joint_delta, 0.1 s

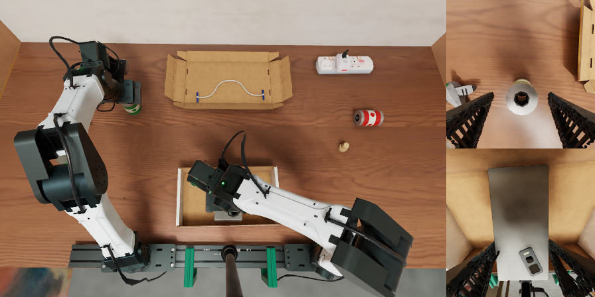R joints 60 99 63 -53 -1 58, 150 6 66, -1 1 -100, 2 -100 -1, 78. L joints 10 119 91 -38 4 10, 484 336 88, 40 3 -92, 1 -100 -2, 89. Camera 65 30 790, 32 -1 -95, 0 -100 1

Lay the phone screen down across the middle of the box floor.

R505507473533520501487
